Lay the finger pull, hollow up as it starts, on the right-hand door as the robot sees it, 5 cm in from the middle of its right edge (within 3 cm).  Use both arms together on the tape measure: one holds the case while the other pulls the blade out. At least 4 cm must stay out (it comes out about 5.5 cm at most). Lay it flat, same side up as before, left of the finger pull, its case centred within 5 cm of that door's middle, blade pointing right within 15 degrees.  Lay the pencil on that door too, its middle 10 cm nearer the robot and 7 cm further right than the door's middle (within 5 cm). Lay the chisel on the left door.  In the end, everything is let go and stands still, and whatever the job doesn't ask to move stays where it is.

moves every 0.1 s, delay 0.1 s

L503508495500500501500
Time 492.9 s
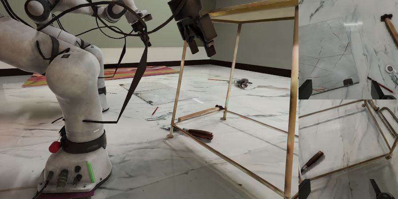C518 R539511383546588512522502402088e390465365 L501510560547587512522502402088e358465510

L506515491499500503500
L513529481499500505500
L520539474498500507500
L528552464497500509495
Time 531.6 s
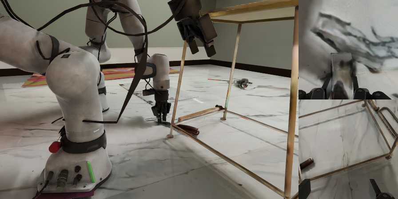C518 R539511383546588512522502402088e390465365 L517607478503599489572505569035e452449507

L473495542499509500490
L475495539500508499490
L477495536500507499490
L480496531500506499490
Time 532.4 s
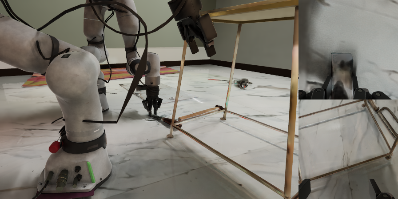C518 R539511383546588512522502402088e390465365 L505607500501599489580506560034e447445516

L497496503
L499496500
L499497499
L500497499
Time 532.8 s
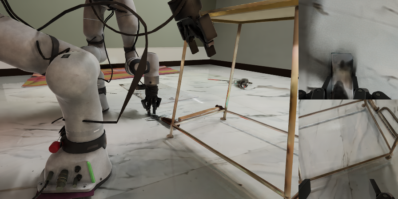C518 R539511383546588512522502402088e390465365 L504606501501599488581506558034e446444517

L501497500
L501497500
L501498500
hold
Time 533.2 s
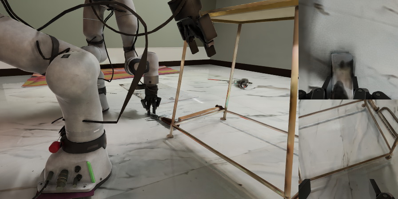C518 R539511383546588512522502402088e390465365 L503606501501599488581506558034e445444517

hold
hold
hold
L500501500501500500517
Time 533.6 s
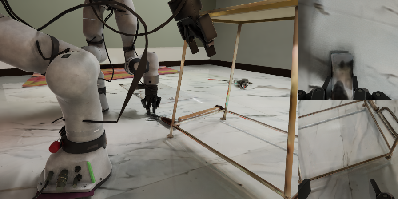C518 R539511383546588512522502402088e390465365 L504605501502599488581506558034e445444517

L500501500501500500517
L500501500501500500517
L499501500500500500509
L499502500
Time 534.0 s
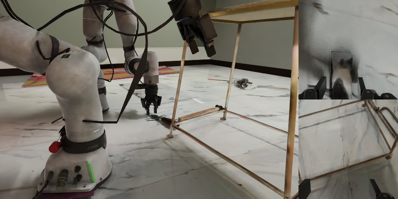C518 R539511383546588512522502402088e390465365 L504605501502599488581505558051e444444517

L499502500
L499502500
L499502500
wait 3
L500491500
L500481500
L505462494501499501500
L507445489502499501500
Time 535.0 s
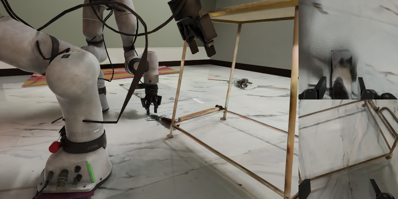C518 R539511383546588512522502402088e390465365 L504604501503599489582504558051e442443518

L518442472504499502511
L529444458506498502511
L535461452507498503515
L537477451508498503507
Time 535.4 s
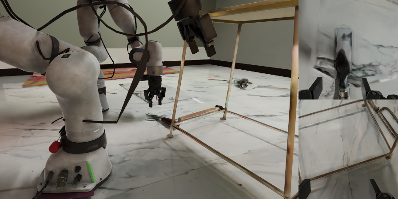C518 R539511383546588512522502402088e390465365 L510589493503600492582502557064e432440520

L530491462507498504508
L525501473507498505500
L517505487505498505500
L511505497504499504500
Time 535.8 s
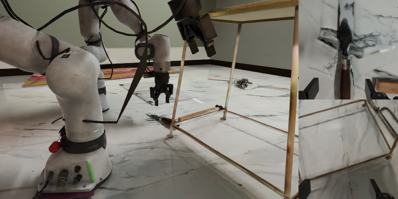C518 R539511383546588512522502402088e390465365 L518584480503600497582500558073e435441518

L507503502504499503500
L504501504504499503500
L503499505503499502500
L503499505503499502500
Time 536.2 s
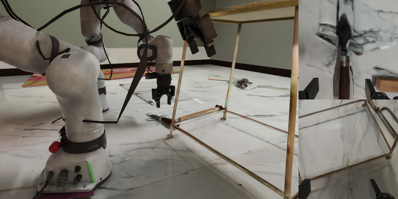C518 R539511383546588512522502402088e390465365 L520585478501600498581500558073e438442516

L503499504503499502500
L503500504
L503501503
L501501501
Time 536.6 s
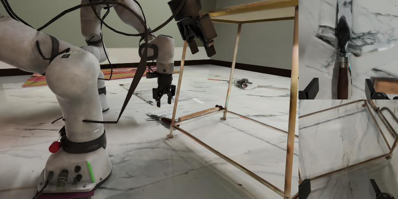C518 R539511383546588512522502402088e390465365 L520585479500600500581500559073e438442516

L500501500
hold
hold
hold
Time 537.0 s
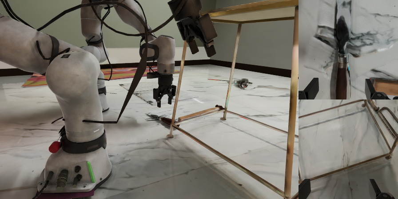C518 R539511383546588512522502402088e390465365 L521585480499600500581500559073e439442516

hold
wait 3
L500510500
L499521499
L500533498499501500500
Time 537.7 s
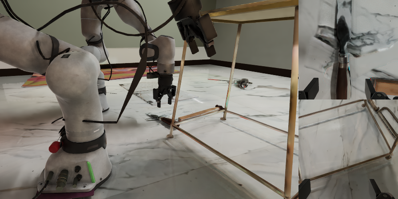C518 R539511383546588512522502402088e390465365 L520586480499600501581500559073e440442516

L501542497
L502546497499502499500
L502546497
L503538497
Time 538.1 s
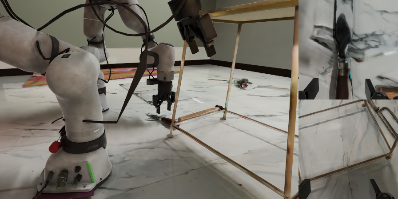C518 R539511383546588512522502402088e390465365 L519596479498600501582501558073e447445514

L504530496
L505522496
L506517497e512509487
L505511497e507506489
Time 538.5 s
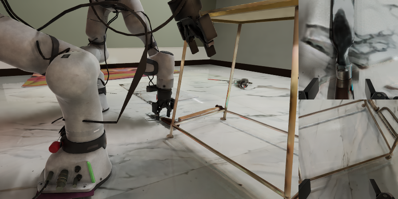C518 R539511383546588512522502402088e390465365 L519604479498600501582501557073e454449511

L504507496
L504504496498501498500
L504503497498501498500
L504502498498500498500
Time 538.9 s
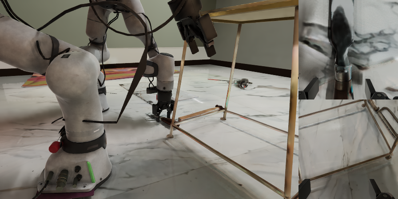C518 R539511383546588512522502402088e390465365 L520606479498600502582500557073e455450509

L502503498
L500502499
hold
hold
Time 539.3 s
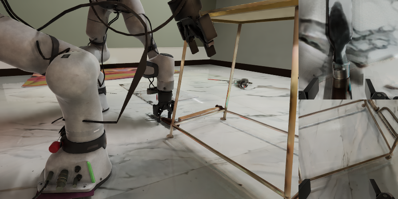C518 R539511383546588512522502402088e390465365 L521607479500600501582500557073e455450508

hold
hold
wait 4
L499499500500500500460
L499499500499500500460
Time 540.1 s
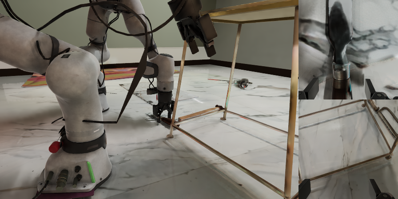C518 R539511383546588512522502402088e390465365 L520607479500600501582500557071e456450508

L500499500499500500460
L500499500500500500460
L500499500500500500460
L500499500500500500463
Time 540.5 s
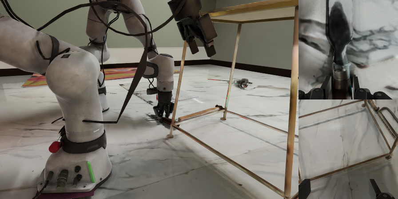C518 R539511383546588512522502402088e390465365 L520607479500600500582500557033e456450508

L500499500500500500471
L500499500500500500471
L500499500500500500471
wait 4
L500488500
L500478500
L499459503
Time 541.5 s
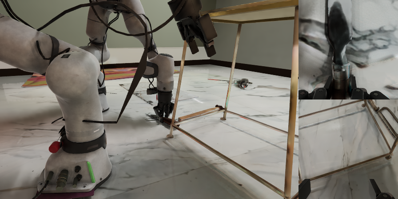C518 R539511383546588512522502402088e390465365 L521606478500600500582500557030e454450509

L497442506
L494431523
L491426539
L486439561
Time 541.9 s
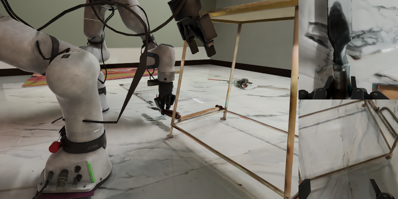C518 R539511383546588512522502402088e390465365 L522592480500600500582500557030e445444514

L483454576
L480474586
L480487588
L481494588
